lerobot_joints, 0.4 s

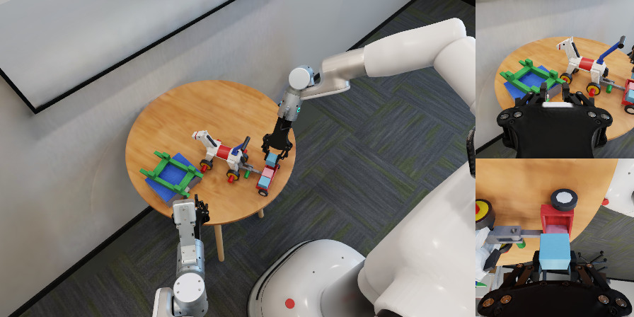R joints 92 21 -127 -61 -126 13 -57, 442 -43 91, -24 53 -82, -91 -42 0, 28. L joints -18 84 56 -111 -65 -15 -1, 448 247 180, 79 -52 -34, -55 -83 -1, 20. Camera 134 358 932, 38 -33 -86, -64 -77 0
{"right_j1.pos": 92.4, "right_j2.pos": 20.7, "right_j3.pos": -126.5, "right_j4.pos": -61.4, "right_j5.pos": -125.7, "right_j6.pos": 12.6, "right_j7.pos": -56.9, "right_grip.pos": 39, "left_j1.pos": -18.2, "left_j2.pos": 84.3, "left_j3.pos": 55.7, "left_j4.pos": -110.8, "left_j5.pos": -64.9, "left_j6.pos": -14.9, "left_j7.pos": -1.2, "left_grip.pos": 29}

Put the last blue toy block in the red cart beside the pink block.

{"right_j1.pos": 92.5, "right_j2.pos": 20.4, "right_j3.pos": -126.8, "right_j4.pos": -61.7, "right_j5.pos": -125.9, "right_j6.pos": 12.9, "right_j7.pos": -57.2, "right_grip.pos": 0, "left_j1.pos": -18.2, "left_j2.pos": 84.3, "left_j3.pos": 55.7, "left_j4.pos": -110.8, "left_j5.pos": -64.9, "left_j6.pos": -14.9, "left_j7.pos": -1.2, "left_grip.pos": 29}
